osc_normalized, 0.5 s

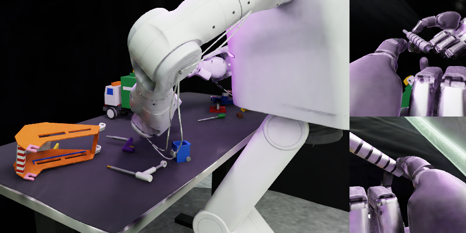R 435 7 255, -2 93 35, -88 -18 44, 14, tips -36 -84 196, -33 -104 195, -18 -75 99, 1 -78 91, 19 -87 80. L 398 67 195, 4 -67 74, 42 -65 -62, 34, tips -45 74 198, -43 117 198, -17 75 101, 3 76 93, 21 82 84. Camera -227 922 338, 54 -80 -26, -83 -56 0

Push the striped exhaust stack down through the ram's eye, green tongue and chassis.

[-0.026, 0.033, 0.017, 0.092, 0.024, -0.016, 1.00, 0.000, 0.000, 0.000, 0.000, 0.000, 0.000, 0.000, 0.000, 0.000, 0.000, 0.000, 0.000, 0.000, 0.000, 0.000, 0.003, 0.003, 0.002, 0.000, 0.000, 0.000, 0.23, 0.000, 0.000, 0.000, 0.000, 0.000, 0.000, 0.000, 0.000, 0.000, 0.000, 0.000, 0.000, 0.000, 0.000, 0.000]
